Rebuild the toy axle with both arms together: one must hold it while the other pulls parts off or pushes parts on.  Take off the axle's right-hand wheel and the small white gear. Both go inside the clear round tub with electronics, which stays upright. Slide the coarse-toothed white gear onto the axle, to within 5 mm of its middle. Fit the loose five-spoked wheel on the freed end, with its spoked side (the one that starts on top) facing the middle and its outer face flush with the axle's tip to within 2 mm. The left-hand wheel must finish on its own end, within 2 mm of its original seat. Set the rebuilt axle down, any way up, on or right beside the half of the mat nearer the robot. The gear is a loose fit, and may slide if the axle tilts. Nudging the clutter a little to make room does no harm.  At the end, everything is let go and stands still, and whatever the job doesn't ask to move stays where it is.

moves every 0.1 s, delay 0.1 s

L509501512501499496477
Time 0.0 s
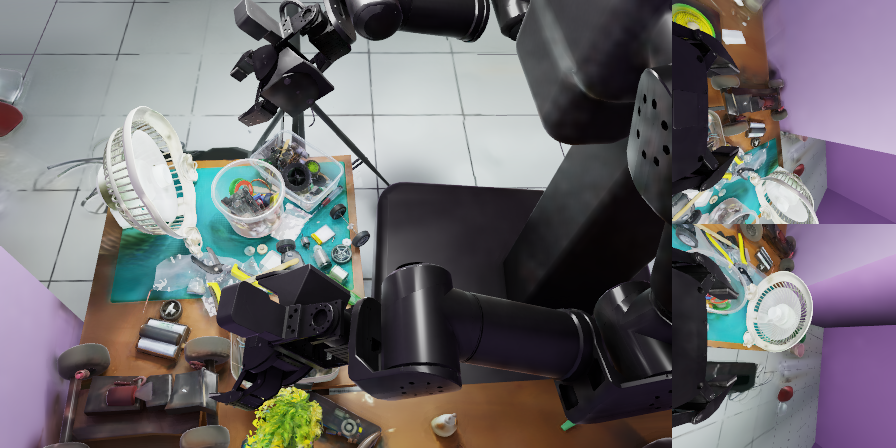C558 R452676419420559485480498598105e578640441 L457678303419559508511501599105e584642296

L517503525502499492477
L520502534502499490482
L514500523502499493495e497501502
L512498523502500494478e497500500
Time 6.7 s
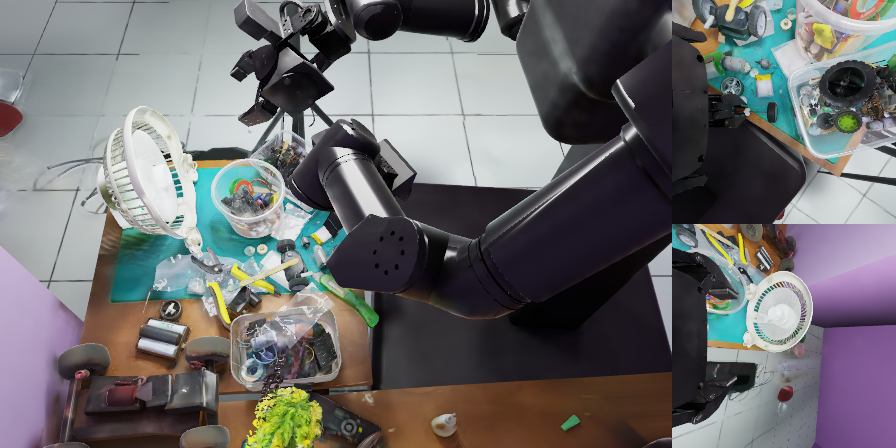C558 R452676419420559485480498598105e578640441 L509721376492600503584505555004e526626310

hold
hold
hold
hold
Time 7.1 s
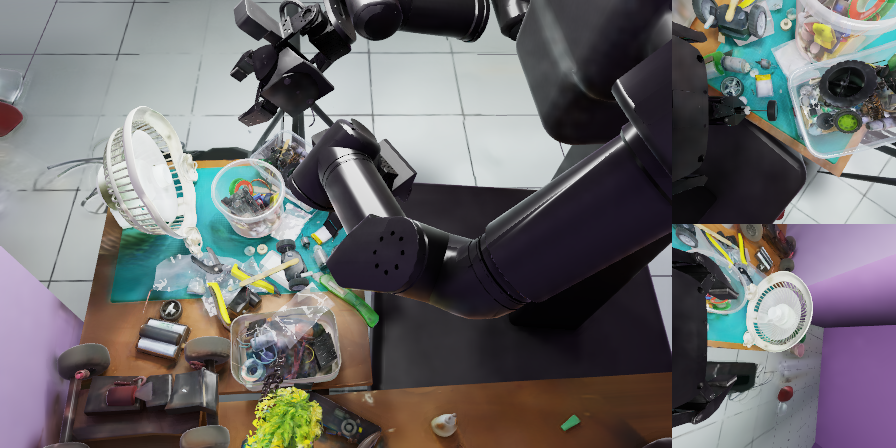C558 R452676419420559485480498598105e578640442 L509721376492600503584505555001e526626309

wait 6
R508501490500492500494 L500489500503503501500
R517501480500484500494 L499478500507506502500
R522503476501481499490 L496475498510508503500
R523503476501480499492e502487534 L494476495511509503500
R522502475501480499489e499487533 L490481489512510504500
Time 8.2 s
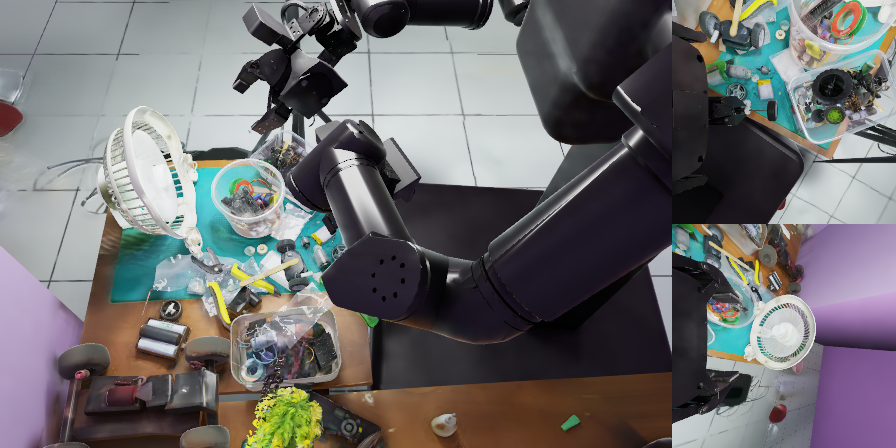C558 R458676411425559468460498592097e579637449 L509713375491599514588501548001e524623300

R522503476501480499493 L487483485513511504500
R522503475500480500490 L487485482514512504500
R522503476501481500493 L487485482514512505500
R523505477501481499489 L488486481513512504500
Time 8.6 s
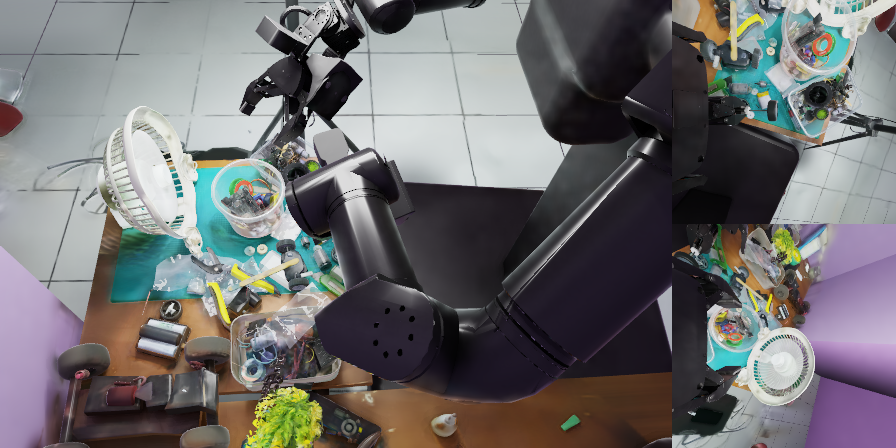C558 R466676401437559449436498577085e578633460 L503707368490593534594498533001e523615282

R522503476501480499492 L488486482513512504500
R520502478501481500489 L486486481513511504500
R520502477501481500492 L488487480513511503500
R521503477501481499489 L487488480513511504500
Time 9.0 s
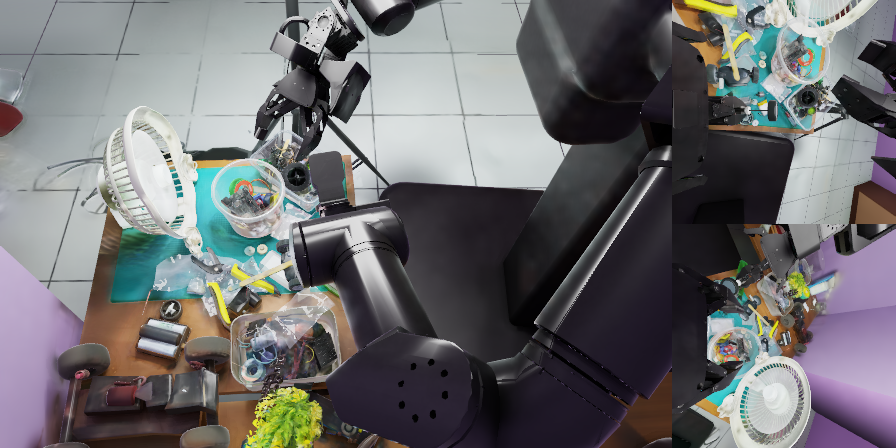C558 R475677391454560434417499556073e574629467 L498701361494584554599498515001e526606267

R520502477501480500493 L485489479513511504500
R520502477500480500490 L490495486507506502500
R520502477500481500493 L494500493e506502496
R518505479501483500490 Le504503499
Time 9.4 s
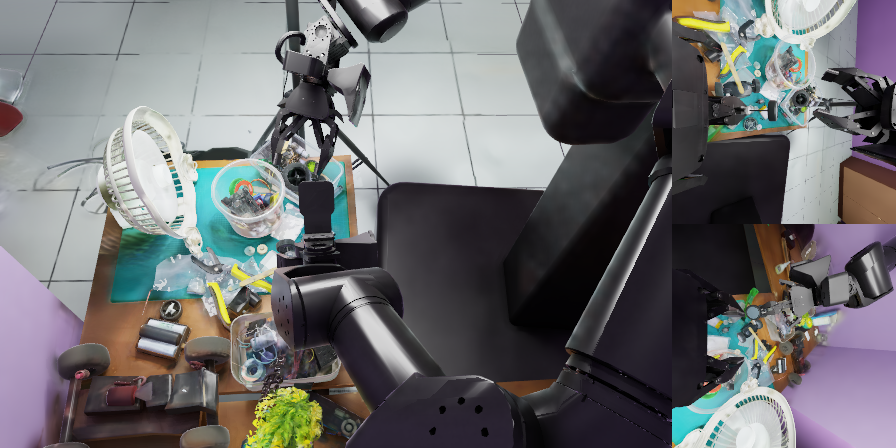C558 R484678381475560424405499530062e568627469 L494697355498576565600500504001e530603260

R514506482501485500493
R511506486501487500500
R508506489500490500495
R506506490500493500500
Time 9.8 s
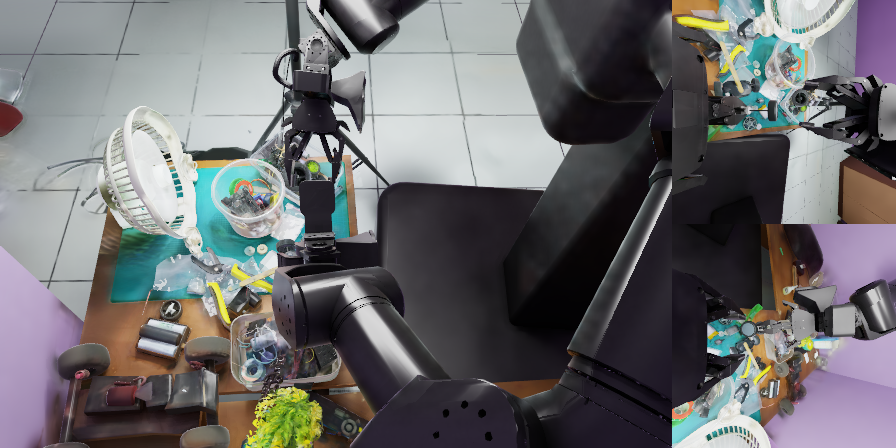C558 R490680374491561421401499510054e562628468 L494697355498576565600500503001e531603260

R505506493500494500500
R504504494500495500500
R503505495500496500500
R504504494500495500500
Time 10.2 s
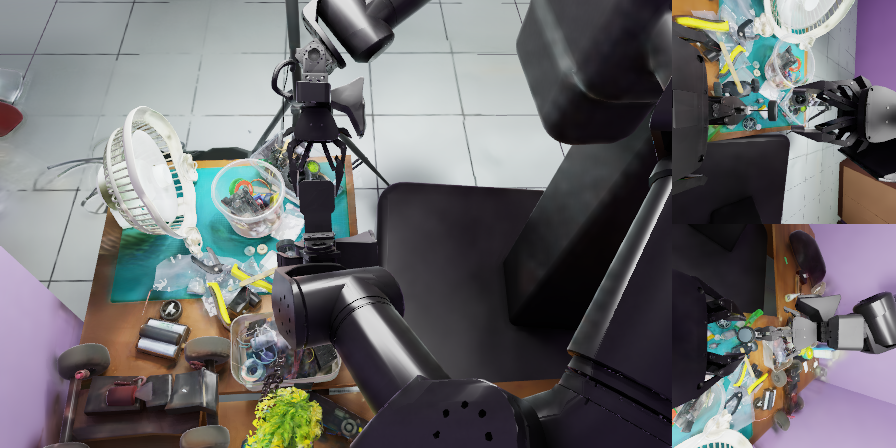C558 R492682372497561421400499503051e559628467 L494697355498576565600500503001e531603260

R505504494500495500500
R503503495500496500500
R501502497
hold
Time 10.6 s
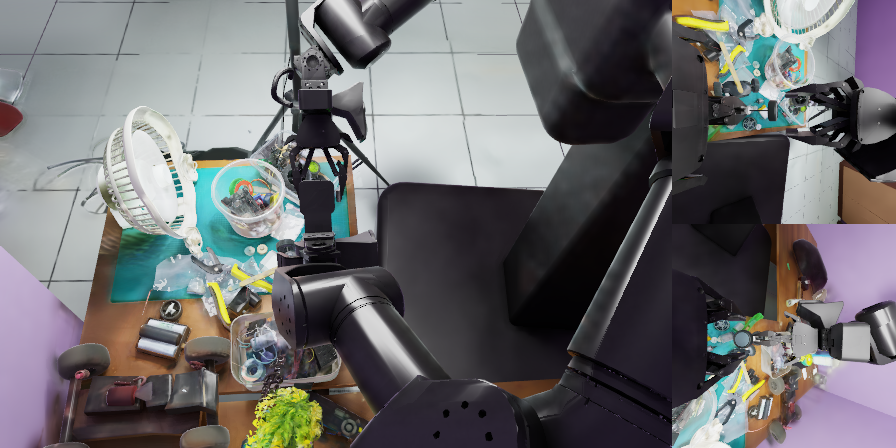C558 R494684370502561420400500497051e557629466 L494697355498576565600500504001e531604260

hold
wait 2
Le512510498
Le522521498
Le527525500
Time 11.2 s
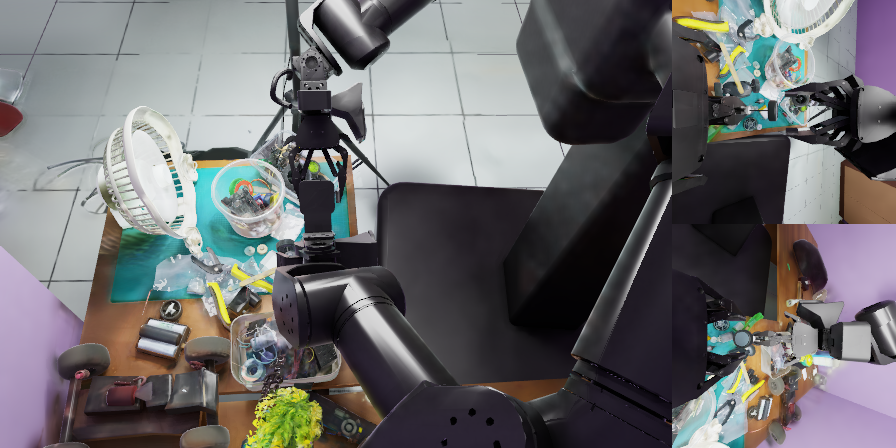C558 R493684370503561420400499496051e557629465 L494697355498576565600500503001e533606260

Le529526502
L501501497e532528504
L503504495e535530507
L501504493e536530509
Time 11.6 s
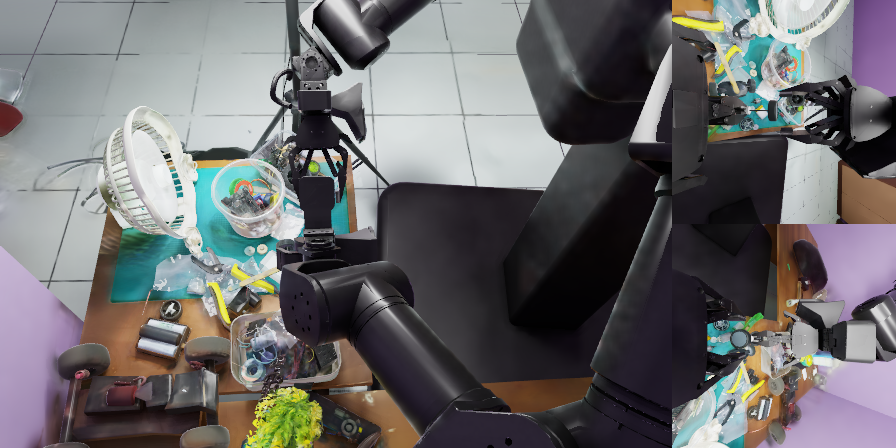C558 R493684370503561420400499496051e557629465 L494696357498575566600500502001e542615261

L499503492e538531512
L499503491e541532516
L500503491e542533520
L499503491499497499500e541531523
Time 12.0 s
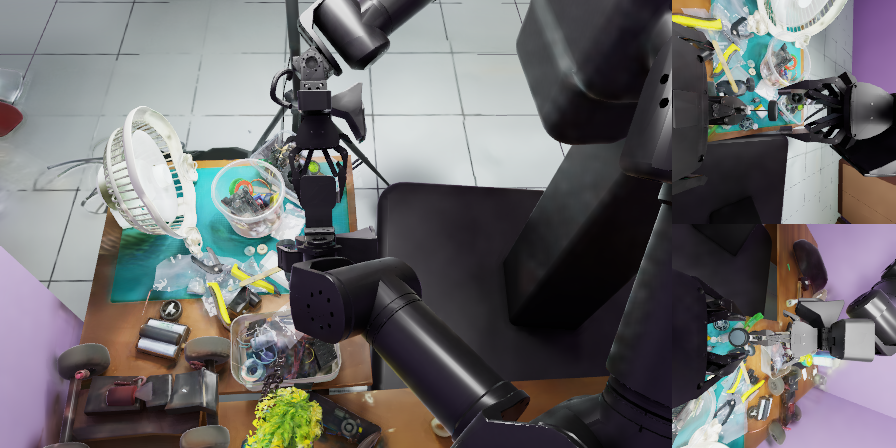C558 R493684370503561420400499496051e557629465 L494696358499575566600501501001e551623264

L499503490499497499500e539529526
L500504489498497499500e537526528
L501505489498498499500
L502505490
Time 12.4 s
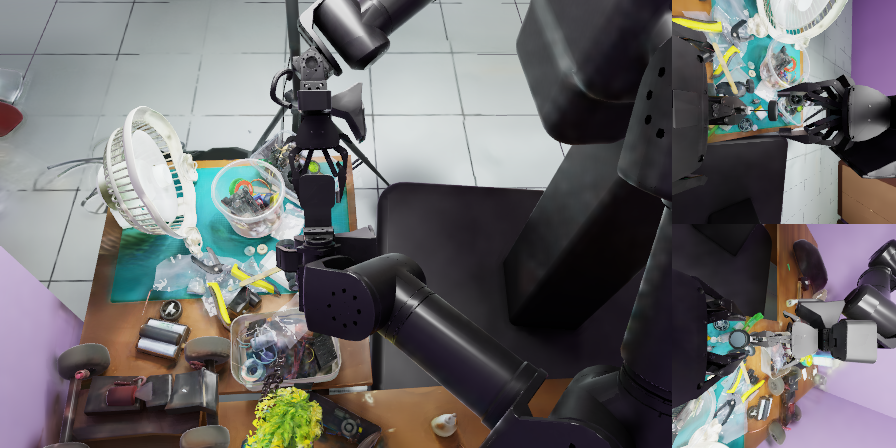C558 R493684370503561420400499496051e557629465 L493696358498574567600501502001e560631271

L501504491
L502503495
L502502497
L500501497
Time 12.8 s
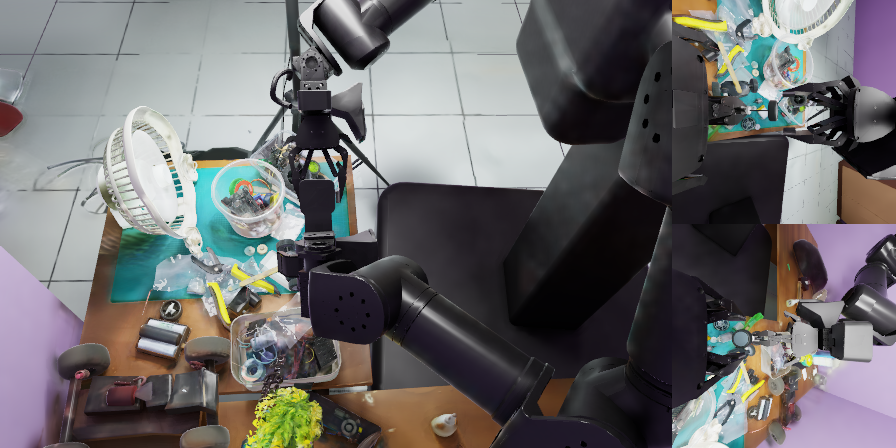C558 R493684370503561420400499496051e557629465 L494697356498575566600500503001e563633273

L500501499
hold
hold
hold
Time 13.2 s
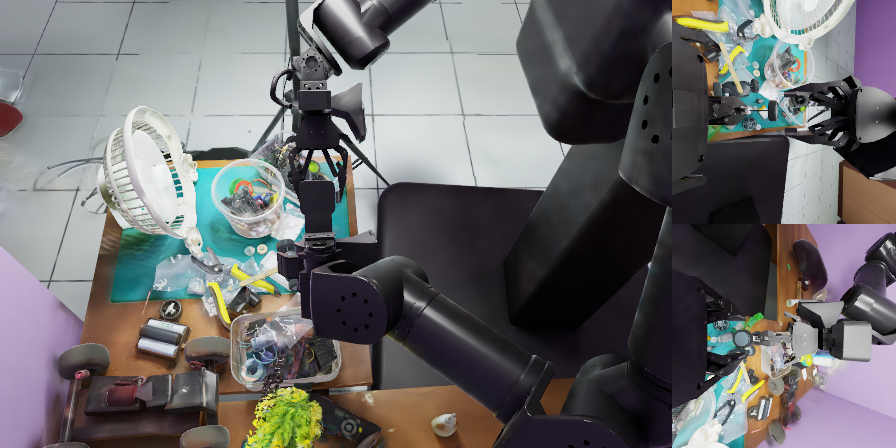C558 R493684370503561420400499496051e557629465 L494697355497575566600500504001e564633274

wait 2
R500503497
R499505494
R499506493
R499503496
